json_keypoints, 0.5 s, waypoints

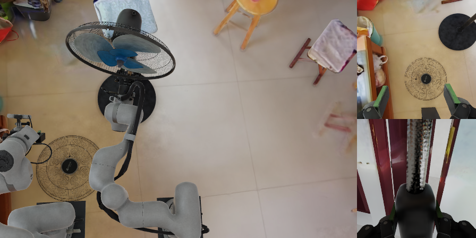R 735 -63 641, 97 -18 15, 19 98 -8, 58. L 347 371 788, 49 2 -87, 0 -100 -2, 91. Camera 0 -3 2250, 26 -17 -95, -5 -98 17
{"right": {"points": [618.6, -42.1, 623.4, 728.1, -101.3, 644.1, 742.8, -25.3, 637.8]}, "left": {"points": [288.8, 368.6, 893.1, 347.1, 315.5, 787.0, 347.2, 426.2, 789.4]}}

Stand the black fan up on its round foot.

{"right": {"points": [640.7, -74.7, 620.5, 759.0, -93.2, 641.3, 759.0, -55.5, 640.6]}}
